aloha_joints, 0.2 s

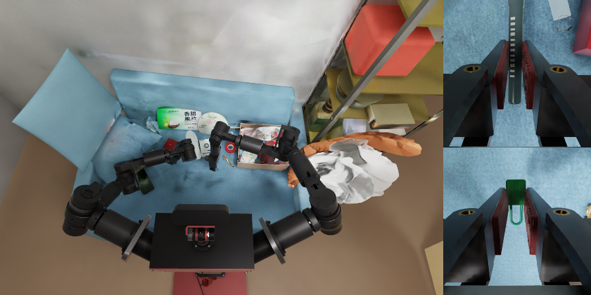R joints -23 84 32 -63 59 86 -4, 408 -23 86, 3 2 -100, 96 -28 3, 15. L joints 35 91 -38 -63 -32 105 -145, 470 252 44, 12 38 -92, 97 -25 3, 12. Camera -178 -43 1491, 46 -1 -89, 0 -100 2
[0.608, 1.594, -0.666, -1.096, -0.550, 1.827, -2.531, 0.14, -0.403, 1.463, 0.567, -1.097, 1.036, 1.503, -0.075, 0.17]

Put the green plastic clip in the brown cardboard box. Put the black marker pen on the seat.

[0.614, 1.591, -0.669, -1.120, -0.546, 1.832, -2.539, 0.00, -0.398, 1.455, 0.574, -1.110, 1.040, 1.518, -0.038, 0.07]
